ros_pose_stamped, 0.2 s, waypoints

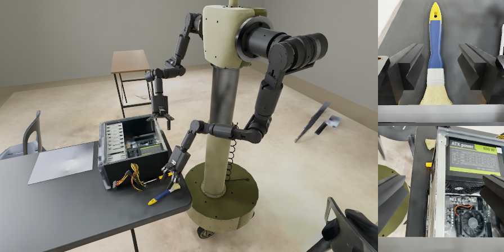R 413 -48 219, 16 62 -77, 98 0 20, 78. L 462 197 60, 54 18 -82, 33 -94 1, 40. Base. Camera 586 860 876, -29 -77 -56, -94 35 0
right_pose: {position: {x: 0.4132, y: -0.0479, z: 0.2193}, orientation: {x: -0.642, y: -0.688, z: -0.298, w: 0.163}}
right_gripper: {position: 0.0776}
left_pose: {position: {x: 0.4621, y: 0.1966, z: 0.0605}, orientation: {x: -0.940, y: -0.163, z: -0.295, w: 0.044}}
left_gripper: {position: 0.0402}
base: {forward: 0.0000, left: 0.0000, turn_left: 0.000}

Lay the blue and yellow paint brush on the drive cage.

right_pose: {position: {x: 0.4133, y: -0.0479, z: 0.2194}, orientation: {x: -0.642, y: -0.688, z: -0.298, w: 0.164}}
left_pose: {position: {x: 0.4620, y: 0.2001, z: 0.0612}, orientation: {x: -0.939, y: -0.168, z: -0.295, w: 0.050}}
left_gripper: {position: 0.0416}
base: {forward: -0.0003, left: 0.0002, turn_left: 0.000}
